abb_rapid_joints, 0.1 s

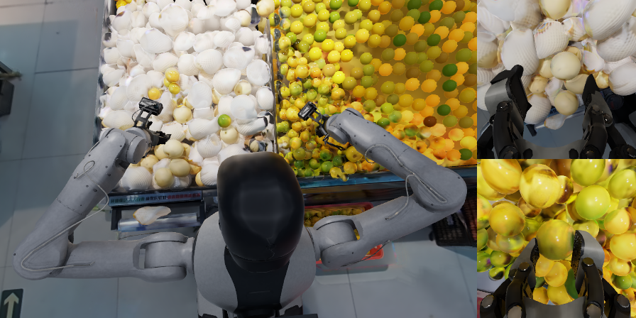R joints 72 -38 -74 -113 6 -1 45, 449 -337 143, 41 0 -91, 65 -71 29, 42. L joints 93 22 -115 -121 -21 13 -58, 421 290 270, 50 -14 -85, -40 -91 -8, 67. Camera 22 31 1172, 29 -2 -96, -9 -100 -1
T_ROB_R: MoveAbsJ [71.9,-37.7,-74.4,-113.1,5.9,-1.2,44.9], vmax, fine, tool0;
T_ROB_R: g_MoveTo 42.3;
T_ROB_L: MoveAbsJ [92.6,21.6,-114.9,-120.5,-20.8,12.7,-57.9], vmax, fine, tool0;
T_ROB_L: g_MoveTo 67.2;

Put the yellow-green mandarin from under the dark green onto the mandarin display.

T_ROB_R: MoveAbsJ [66.3,-38.6,-73.8,-111.3,4.5,0.3,41.7], vmax, fine, tool0;
T_ROB_R: g_MoveTo 27.6;
T_ROB_L: g_MoveTo 68.1;
